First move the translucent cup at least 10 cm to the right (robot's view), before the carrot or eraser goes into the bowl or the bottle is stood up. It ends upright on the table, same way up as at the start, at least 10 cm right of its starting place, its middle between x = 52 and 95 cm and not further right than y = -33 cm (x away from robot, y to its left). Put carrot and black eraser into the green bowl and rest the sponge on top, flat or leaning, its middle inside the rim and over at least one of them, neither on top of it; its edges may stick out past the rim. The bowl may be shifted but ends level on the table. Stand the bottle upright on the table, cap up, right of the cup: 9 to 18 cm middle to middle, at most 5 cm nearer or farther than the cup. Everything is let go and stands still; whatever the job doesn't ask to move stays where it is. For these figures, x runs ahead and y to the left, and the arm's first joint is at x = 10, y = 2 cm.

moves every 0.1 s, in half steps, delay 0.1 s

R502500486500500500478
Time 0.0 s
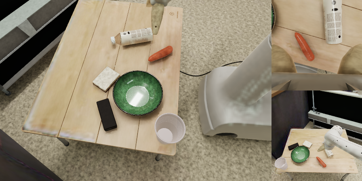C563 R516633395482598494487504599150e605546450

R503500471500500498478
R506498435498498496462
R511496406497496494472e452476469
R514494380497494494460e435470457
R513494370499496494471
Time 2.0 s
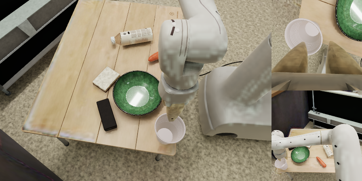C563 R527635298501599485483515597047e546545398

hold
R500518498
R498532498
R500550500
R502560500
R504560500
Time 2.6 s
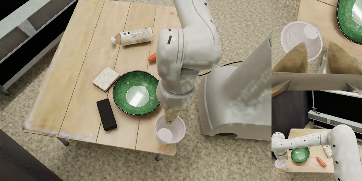C563 R526642297501599485484515597047e544548398

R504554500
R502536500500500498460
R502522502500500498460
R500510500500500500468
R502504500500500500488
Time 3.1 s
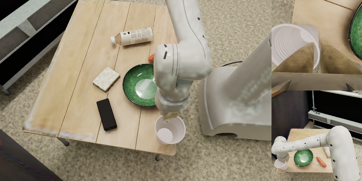C563 R526651297502599485484515597010e542553397

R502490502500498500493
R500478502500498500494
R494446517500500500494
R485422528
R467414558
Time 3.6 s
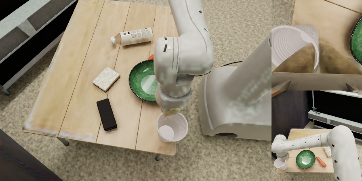C563 R526645300503599485483515597007e544550400

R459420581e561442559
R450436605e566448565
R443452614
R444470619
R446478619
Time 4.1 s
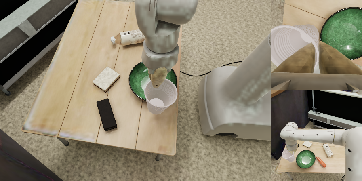C563 R515629322502599485482516597007e558540413

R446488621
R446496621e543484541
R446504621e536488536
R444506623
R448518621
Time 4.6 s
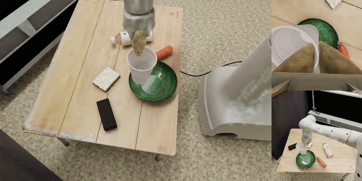C563 R501627352502599485482515597007e567539425

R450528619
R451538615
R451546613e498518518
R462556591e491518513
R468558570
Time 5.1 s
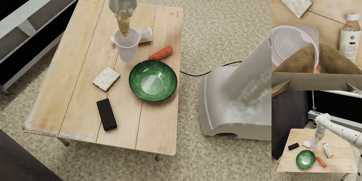C563 R488636381502599485483515597007e569544432

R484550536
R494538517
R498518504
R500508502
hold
